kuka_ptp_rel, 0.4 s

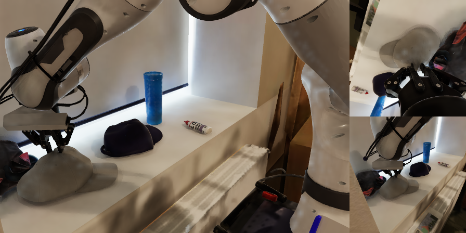R joints 47 41 -29 -95 8 135 69, 667 226 104, 15 -19 -97, 78 62 0, 27. Camera -60 630 497, 57 -74 -35, -80 -60 0

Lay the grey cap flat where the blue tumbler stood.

PTP_REL {A1 1.88, A2 -8.75, A3 -2.97, A4 -9.03, A5 -2.63, A6 0.84, A7 -1.39}
GRIP(0.0)
